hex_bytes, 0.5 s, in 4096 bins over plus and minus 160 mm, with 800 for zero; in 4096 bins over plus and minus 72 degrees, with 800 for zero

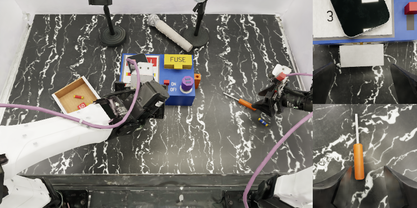R 356 664 329, -66 56 50, 59 -3 81, 53. L -43 622 291, 6 68 73, 100 -1 -8, 89. Camera 717, 0 91 42, 100 0 0

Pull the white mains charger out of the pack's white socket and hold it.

7FF7FD7FB7FF8038016B78008048018007FD801039
